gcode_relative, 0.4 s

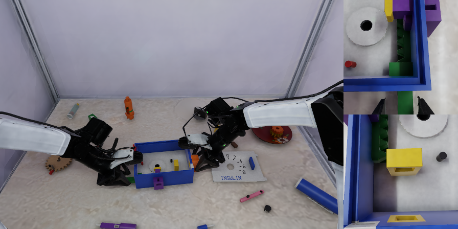R 306 -73 61, -7 56 -82, 99 11 -1, 54. L 260 158 40, 7 -58 -81, -99 -11 -1, 33. Camera -169 10 665, 77 0 -64, 0 -100 0

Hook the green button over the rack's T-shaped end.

T1 G91 G1 X0.0 Y0.0 Z0.0 A0.0 B0.0 C0.0 S50.2
T2 G91 G1 X8.4 Y25.2 Z36.6 A0.5 B0.2 C1.2 S44.2
